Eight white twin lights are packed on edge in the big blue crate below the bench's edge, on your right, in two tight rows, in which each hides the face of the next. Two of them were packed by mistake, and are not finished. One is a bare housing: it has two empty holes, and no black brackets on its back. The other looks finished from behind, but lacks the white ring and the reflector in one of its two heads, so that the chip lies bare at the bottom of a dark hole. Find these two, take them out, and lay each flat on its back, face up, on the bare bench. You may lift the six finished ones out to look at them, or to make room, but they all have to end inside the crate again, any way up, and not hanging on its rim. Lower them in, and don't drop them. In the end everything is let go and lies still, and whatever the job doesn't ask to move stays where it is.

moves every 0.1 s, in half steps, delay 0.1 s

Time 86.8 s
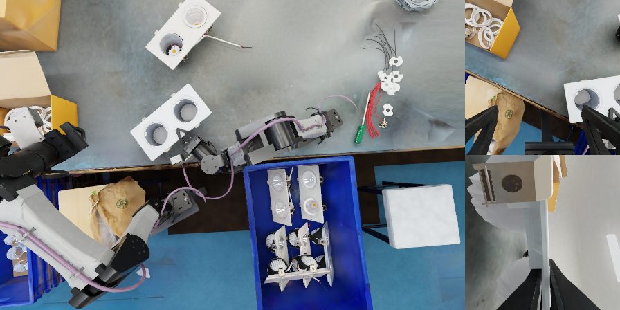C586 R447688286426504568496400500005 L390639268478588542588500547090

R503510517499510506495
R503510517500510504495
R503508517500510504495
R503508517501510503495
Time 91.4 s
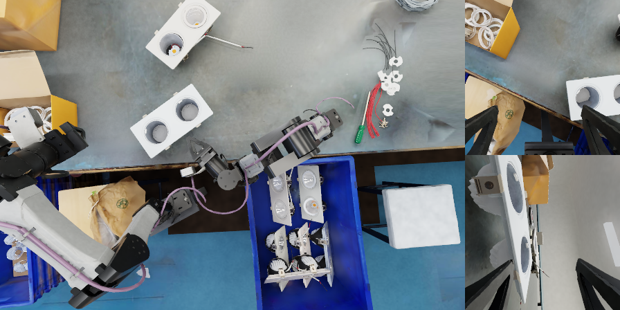C586 R460678275431500572504400503065 L390639268478588542588500547090

R508522493508496486500
R508518493506496487500
R508516493505496489500
R508516493505496489500
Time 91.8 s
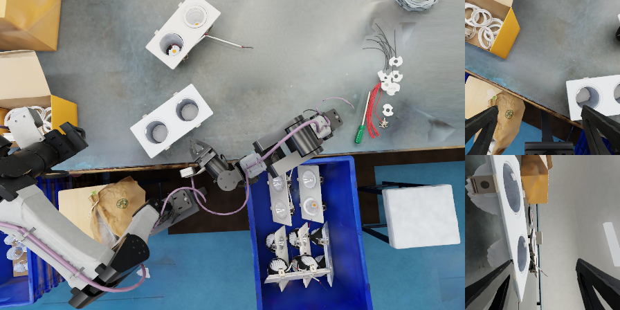C586 R460678275431500572502400502065 L390639268478588542588500547090

R508514493503496493500
R509512491503496493500
R508512493502496495500
R506512492502494495500
R507512490502494495500
R507512490502494495500
R507512490502494495500
R507512490502494495500
R507512490502494495500
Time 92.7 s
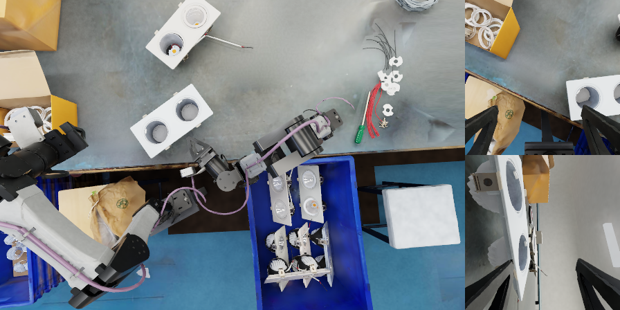C586 R460678276431501573501400502065 L390639268478588542588500547090

R504510491502494495500
R501506492
R500502496
hold
